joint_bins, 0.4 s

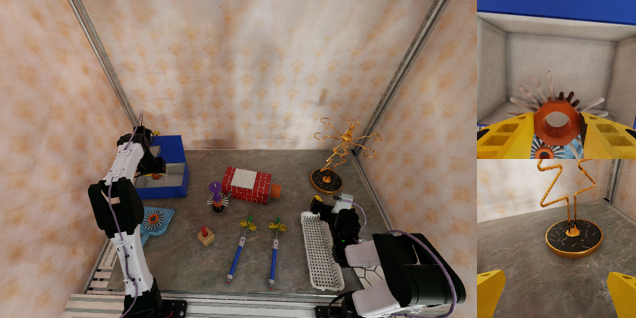R joints 2 90 14 61 9 10, 368 -316 109, 96 -12 -25, -16 -98 -13, 93. L joints 16 125 117 -66 0 2, 476 411 138, 27 6 -96, 18 -98 -1, 39. Camera -86 24 823, 69 3 -72, 4 -100 -1

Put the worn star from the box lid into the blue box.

128 128 128 128 128 128 255 134 142 123 149 128 128 79
